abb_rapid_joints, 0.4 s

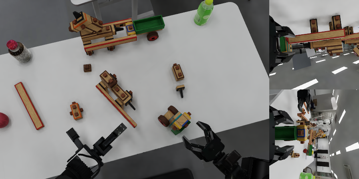R joints 3 -58 69 -95 -24 -49 -32, 297 -180 121, 88 48 -6, 48 -88 -1, 70. L joints 4 37 -31 -90 99 27 -29, 370 60 102, 50 -86 -2, -9 -8 99, 49. Camera 239 46 1045, 27 -7 -96, -25 -97 0
T_ROB_R: MoveAbsJ [3.5,-58.1,68.9,-94.8,-24.1,-49.1,-32.1], vmax, fine, tool0;
T_ROB_R: g_MoveTo 69.8;
T_ROB_L: MoveAbsJ [4.4,36.5,-30.9,-89.9,98.5,27.1,-28.7], vmax, fine, tool0;
T_ROB_L: g_MoveTo 48.7;

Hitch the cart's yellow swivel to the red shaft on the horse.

T_ROB_R: MoveAbsJ [3.0,-53.3,68.5,-87.8,-22.1,-52.8,-31.3], vmax, fine, tool0;
T_ROB_R: g_MoveTo 70.4;
T_ROB_L: MoveAbsJ [3.4,35.0,-32.1,-85.5,100.5,29.9,-30.5], vmax, fine, tool0;
T_ROB_L: g_MoveTo 49.1;
